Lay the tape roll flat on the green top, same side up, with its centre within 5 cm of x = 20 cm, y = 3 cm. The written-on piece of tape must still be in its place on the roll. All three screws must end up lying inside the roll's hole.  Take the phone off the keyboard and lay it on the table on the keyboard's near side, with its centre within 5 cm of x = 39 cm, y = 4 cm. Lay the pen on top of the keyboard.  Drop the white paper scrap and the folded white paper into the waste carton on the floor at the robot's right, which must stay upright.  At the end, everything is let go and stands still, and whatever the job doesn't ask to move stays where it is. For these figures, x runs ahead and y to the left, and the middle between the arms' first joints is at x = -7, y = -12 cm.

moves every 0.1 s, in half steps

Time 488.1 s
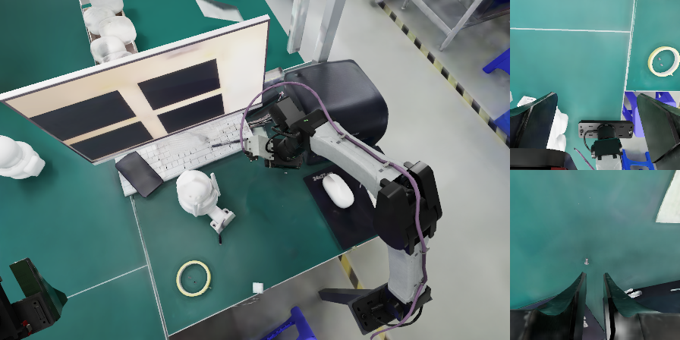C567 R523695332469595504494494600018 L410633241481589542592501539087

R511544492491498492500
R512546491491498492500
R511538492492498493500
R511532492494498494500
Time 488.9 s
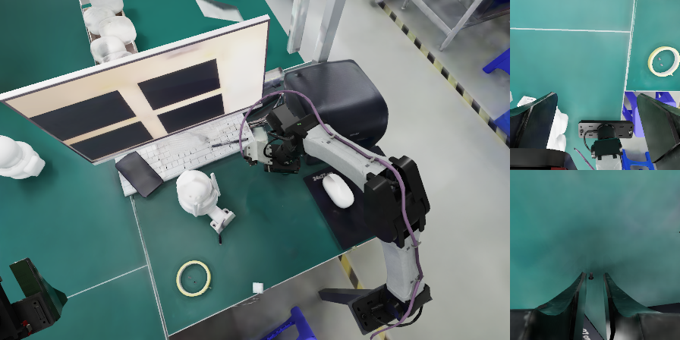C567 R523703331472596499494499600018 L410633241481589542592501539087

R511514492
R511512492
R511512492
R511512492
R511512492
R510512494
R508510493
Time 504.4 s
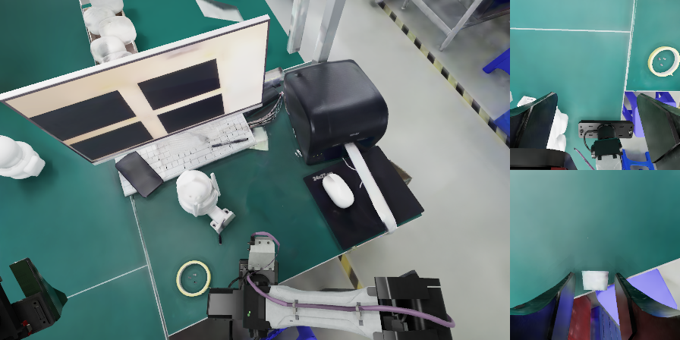C567 R503704250501591541600499498040 L410633241481589542592501539087

R501502498498500499471
R501502498498500499473
R501502498498500499483
R501500498498500499487
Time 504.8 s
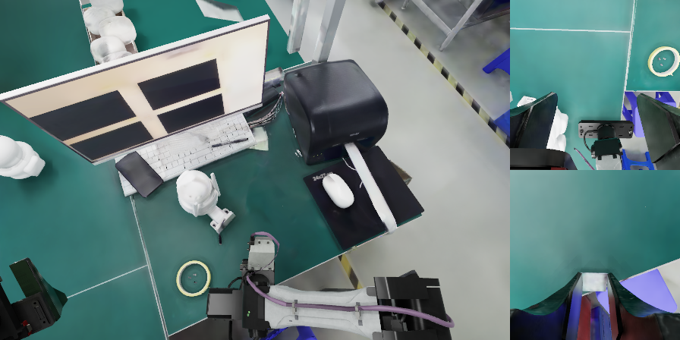C567 R503704250501591541600499498026 L410633241481589542592501539087

R501500498498500499487
R501500498498500499487
R492464498498500512490
R483426497498500524490
R476406498499500531490
R473386499499500538490
R479404497498500533490
R486432497499500522490
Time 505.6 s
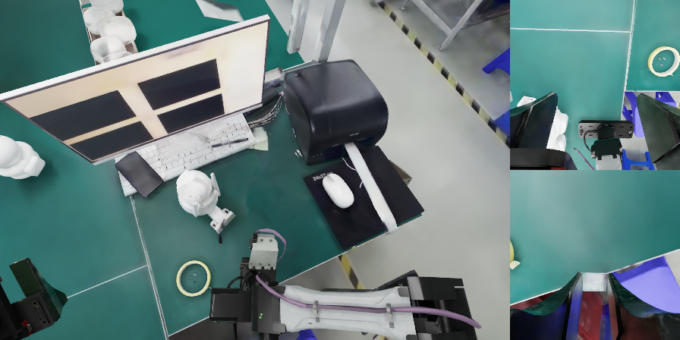C567 R500694250491591541599511498026 L410633241481589542592501539087

R492456498498500515490
R495464497498498512490
R494464499498500512490
R495464497498500512490
R495466497499498511490
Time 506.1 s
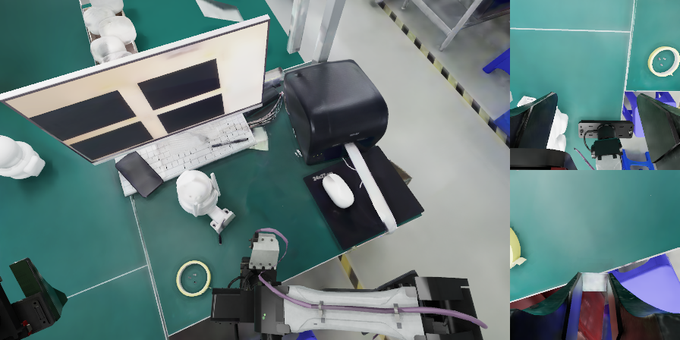C567 R500692250488590541599513498026 L410633241481589542592501539087

R497472498500498509490
R499488497
hold
R501504498
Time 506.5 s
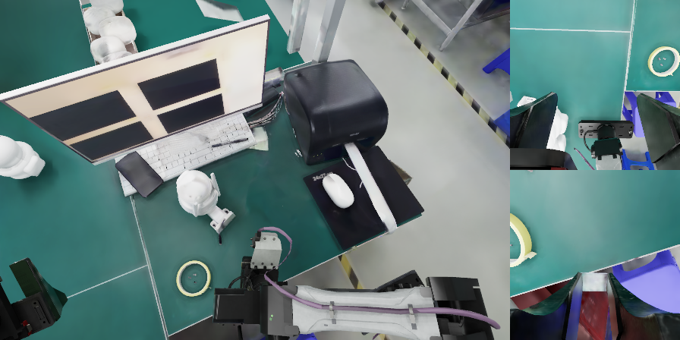C567 R500689250485590541599517498026 L410633241481589542592501539087

hold
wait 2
R516498516501500498490
R534492533
R570482564501504498490
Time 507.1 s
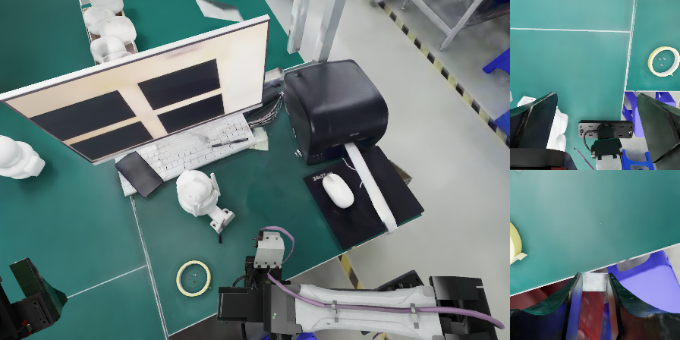C567 R504690252488590541599514499026 L410633241481589542592501539087

R591466595503508499490
R604460613504508500490
R607462615505504498490
R612470611505500496490
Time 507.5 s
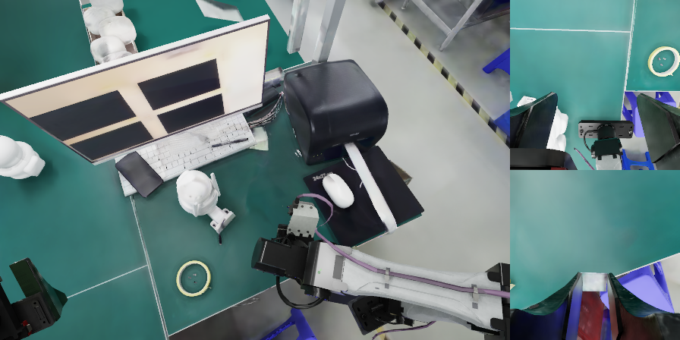C567 R522684269491590543599514491026 L410633241481589542592501539087

R611474608504498493490
R611476608504496493490
R611476608504494493490
R610478607504494493490
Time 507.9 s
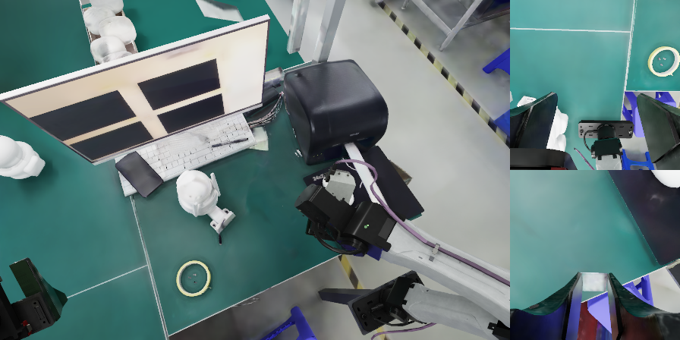C567 R542680287498590544598510485026 L410633241481589542592501539087

R606476610505492496490
R602478612506490497490
R600474616508490498490
R595468624512488500490
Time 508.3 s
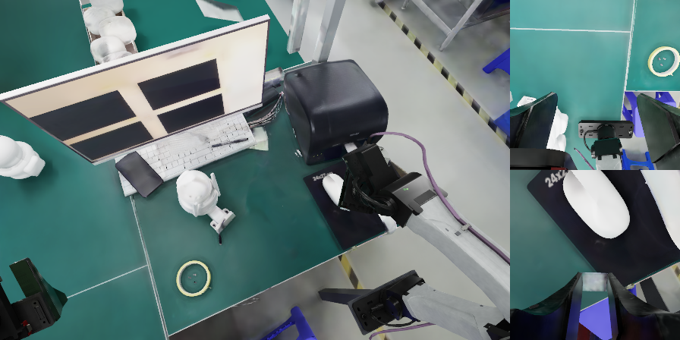C567 R563678302503591542598505480026 L410633241481589542592501539087

R594466635514490499490
R597476642513490498490
R600482641513490498490
R603484643513492498490
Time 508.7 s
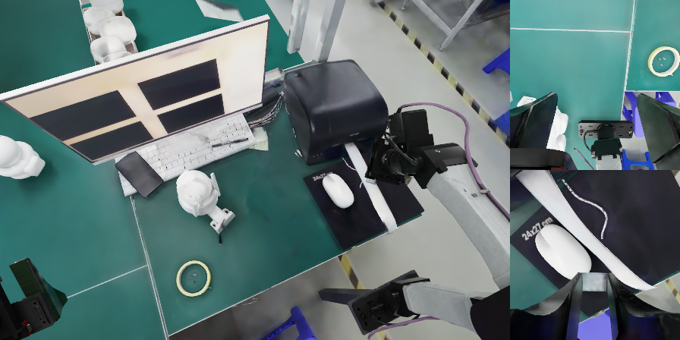C567 R582676320506590542597503478026 L410633241481589542592501539087

R607486645514492496490
R609490646515494497490
R611496645515496497490
R614504644515498494490
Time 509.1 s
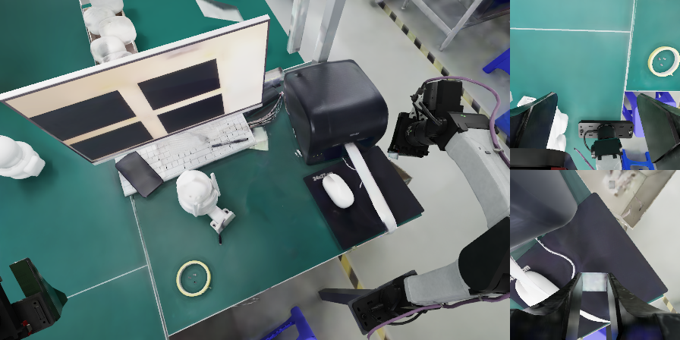C567 R600676339509589544597502476026 L410633241481589542592501539087

R619508644515498494490
R618516642515500494490
R619520635512500495490
R600522613511500497490
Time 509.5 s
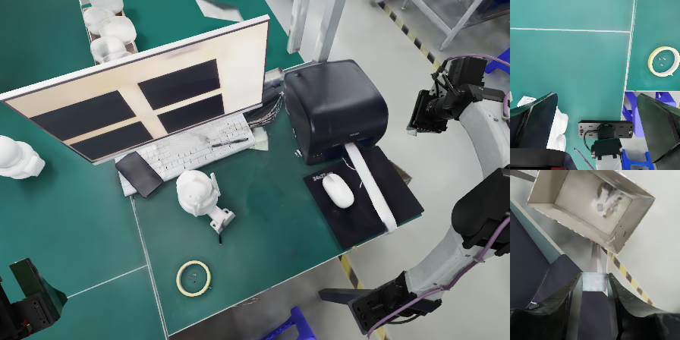C567 R619678359513587548597500474026 L410633241481589542592501539087

R577522587508500498490
R543518547
R521512528
R509510517
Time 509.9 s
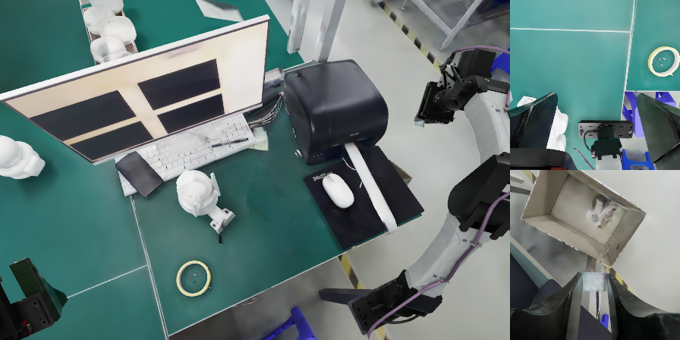C567 R626680365514586549597499474026 L410633241481589542592501539087

R509510517
R509510517
R510510515
R509510509
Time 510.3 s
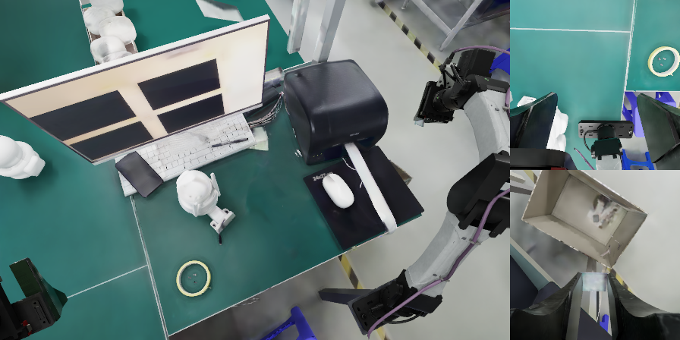C567 R626681366513586549597500475026 L410633241481589542592501539087

R507504508
R503498506
R501494507
R501496507
R501496507
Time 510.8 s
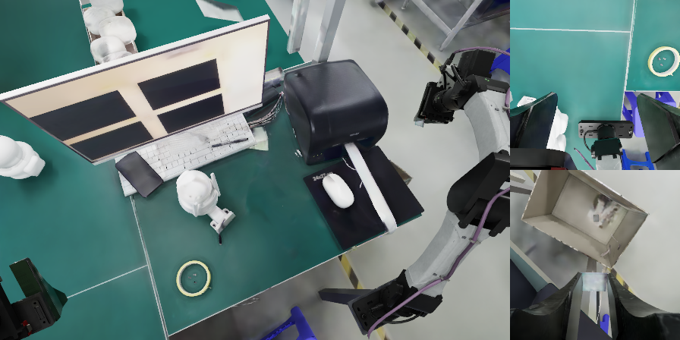C567 R627681367513586549597500474026 L410633241481589542592501539087

R502496505
R500498504
hold
hold
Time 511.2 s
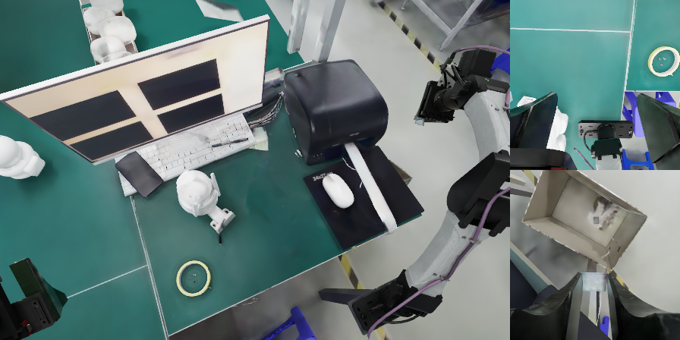C567 R627681367513586550597500474026 L410633241481589542592501539087

hold
hold
hold
R498500499498500499519 L501504514506498501500
R498500499498500499519 L502510529511496504500
